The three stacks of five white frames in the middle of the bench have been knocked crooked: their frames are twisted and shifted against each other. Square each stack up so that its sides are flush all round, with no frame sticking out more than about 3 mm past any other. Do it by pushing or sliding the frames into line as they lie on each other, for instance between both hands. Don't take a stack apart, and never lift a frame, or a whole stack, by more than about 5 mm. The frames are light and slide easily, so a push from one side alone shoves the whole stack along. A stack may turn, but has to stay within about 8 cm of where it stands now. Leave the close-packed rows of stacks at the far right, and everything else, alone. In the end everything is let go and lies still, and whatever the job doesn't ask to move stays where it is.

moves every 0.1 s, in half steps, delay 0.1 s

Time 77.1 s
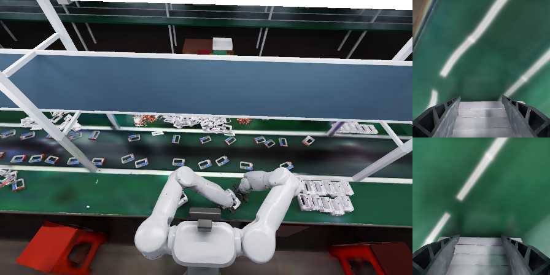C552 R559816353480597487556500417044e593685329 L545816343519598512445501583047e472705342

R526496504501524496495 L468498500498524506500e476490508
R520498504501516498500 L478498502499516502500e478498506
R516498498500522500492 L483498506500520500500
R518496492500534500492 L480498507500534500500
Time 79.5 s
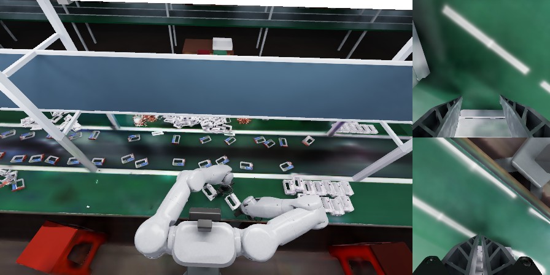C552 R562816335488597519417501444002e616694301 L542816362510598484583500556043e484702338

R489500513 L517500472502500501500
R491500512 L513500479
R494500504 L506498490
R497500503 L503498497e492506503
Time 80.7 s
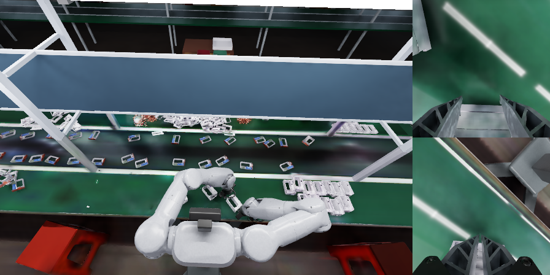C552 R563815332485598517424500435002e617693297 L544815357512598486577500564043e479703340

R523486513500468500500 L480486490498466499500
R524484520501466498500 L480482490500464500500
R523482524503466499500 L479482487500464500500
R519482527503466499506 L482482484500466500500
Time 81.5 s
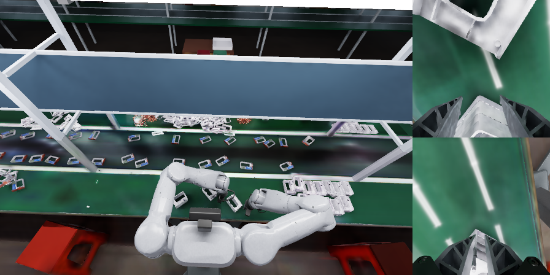C552 R570809338479597507466500406012e617685298 L537809352518598494534500594043e462700345

R505496509 L498498493
L498500499
hold
hold
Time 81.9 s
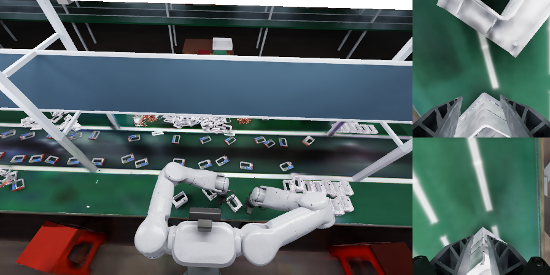C552 R570808340479598507471500404014e615683300 L537808351519598494529500596043e459702345

R502504512499482502510 L497504490500482500500
R502508522499466502510 L497508481500466500500
R502512527501462498515 L502512468498464499506
R497514525501460498511 L506512468499462497506e488534493
R499510514501476498506 L505508476497478497500e504502500
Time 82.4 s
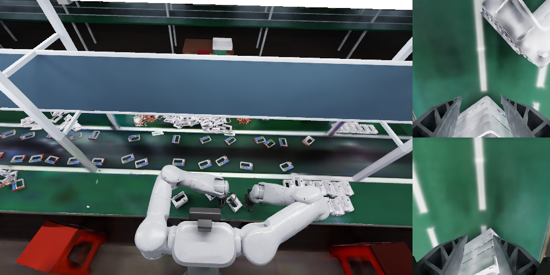C552 R570810344477597502494500400030e612682307 L537809348520598500505499600046e455709344

R497508514499476497511 L502508484499480502500
R491512518498466499510 L507510488502468501500
R486514525501460498514 L516514470496464499505e508530490
R484514518501460498509 L515514472496462499505e521514495
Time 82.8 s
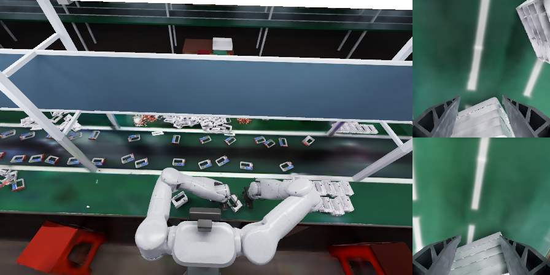C552 R569812347478597497516500401044e607682315 L539812344520598504483500599049e455714343

R480514513500460500505 L519512484502462501500
R480514513500460500500 L517514483500462500500
R477514510498458499500 L524514484498462499500
R476514508499458497500 L524514488498462499500e532520489
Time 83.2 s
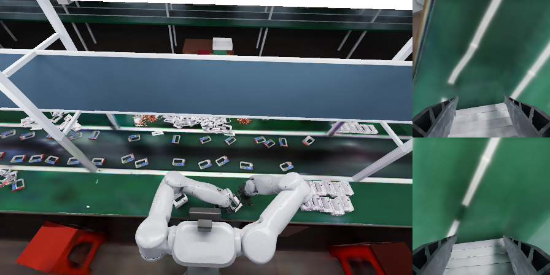C552 R565814350480597490544500410051e600684322 L542814341518598509455500589052e459719341

R475510499499476502500 L527508498501480496500e528506494
R475506488496494505500 L523504511504498495500
R487504490499500502500 L513502510500500500500
R491500494503500497500 L506502502498500506500
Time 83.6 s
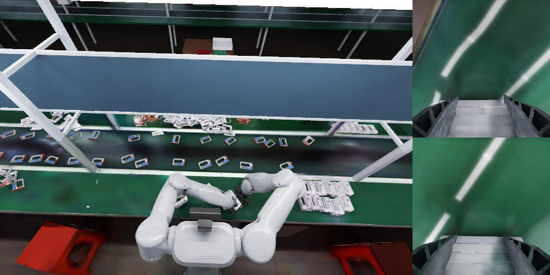C552 R561816350481597487556500417051e596685326 L546816341518598512444500583052e463721339

R502500501 L506498502
R512498507 L505496504
R510498508 L494496498
R507498505 L483496489
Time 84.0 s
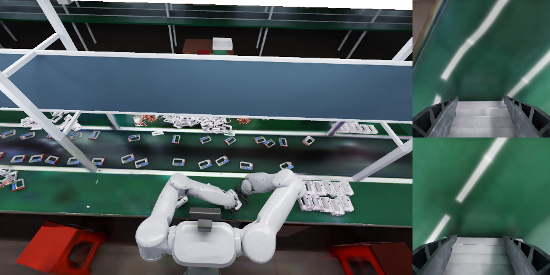C552 R562816351481598488556500417051e596684326 L547816341516598511444500583052e464721339

R507488503500500500513 L480488490500500500513
R509476506500500500513 L485478494500500500513
R510470508500500500508 L490472498500500500507
R507472509 L493472497
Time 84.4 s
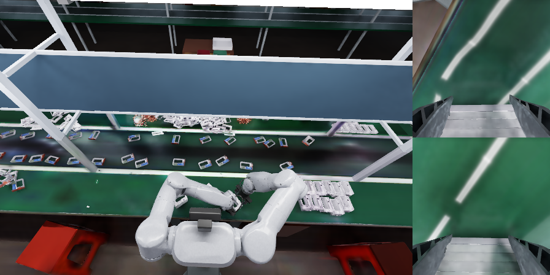C552 R564813352482598487556500417063e597683325 L544813339517598511444500583064e461720340

R506472507500500500518 L494472500502500501518
R503470503500500500518 L494472500502500501518
R502470505502500501510 L496470499500500500509
R502470505 L496470500
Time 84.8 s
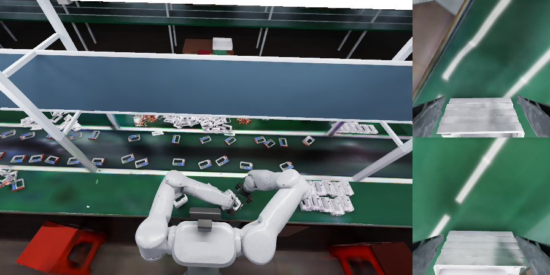C552 R565808352482598487556500417081e598679323 L542807338516598511444500583082e459717341

R503468503 L496468500
R503468503e501474492 L496470500
R502468505e499476491 L496470500
R504470506 L496470500
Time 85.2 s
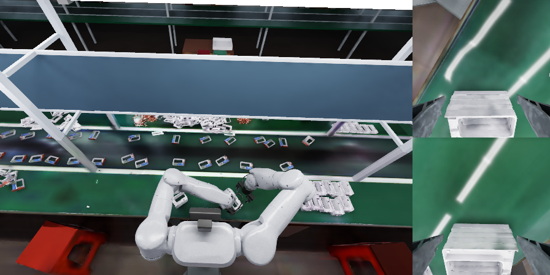C552 R566802353482598487556500417081e599675321 L542801338516598511444500583082e458714342

R500482504 L497482501
R500494500 L499494504
hold
hold
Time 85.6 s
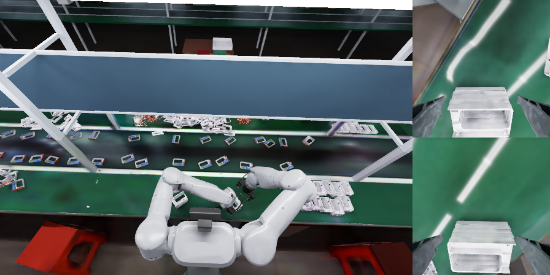C552 R566799353482598488556500417081e599672320 L541799338516598511444500583082e457712343

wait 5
R505488504 L495490496
R508478507 L490480492
R511474511 L490472492
R512474509 L491472494
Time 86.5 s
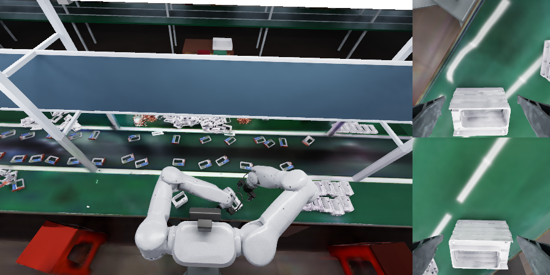C552 R567796354482598488557500418081e600671318 L540796337516598511444500583082e456711343

R512474509 L491474494
R511474511 L490474494
R511474511 L490472494
R513472511 L490472494
